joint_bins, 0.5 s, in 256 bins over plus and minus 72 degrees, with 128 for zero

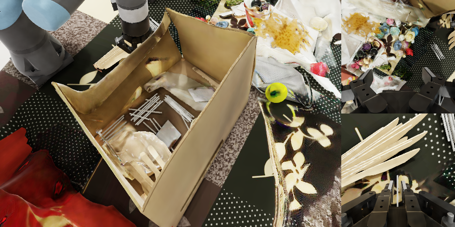R joints -162 -94 151 -147 -90 -133, 231 -36 33, 0 0 -100, 49 87 0, 14. L joints -203 -118 115 -90 -90 19, 330 254 330, 2 -2 -100, -66 -75 0, 85. Camera 638 -353 615, -30 34 -89, 75 66 0

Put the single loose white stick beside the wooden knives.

128 132 129 123 128 128 40 128 128 128 128 128 128 255
